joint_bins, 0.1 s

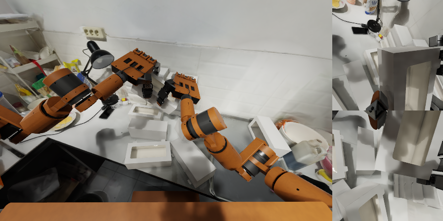R joints 148 -102 -133 -94 -33 81 62, 572 -2 320, -5 50 -87, -58 69 43, 91, tips -125 -31 147, -206 -149 120, -176 -175 120, -145 -197 111. L joints -157 -67 -35 116 -5 -59 146, 591 108 380, 9 21 -97, 92 35 16, 121, tips -131 38 143, -217 178 106, -192 209 103, -161 233 93. Torso joints 630. Base. Head 0 45. Camera 89 2 708, 72 -1 -70, 0 -100 0

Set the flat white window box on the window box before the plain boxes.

128 128 128 128 128 128 128 200 128 128 128 128 128 128 128 128 128 128 128 128 128 128 128 128 128 128 128 255 128 128 128 128 128 128 128 128 128 128 128 128 128 128 128 128 128 128
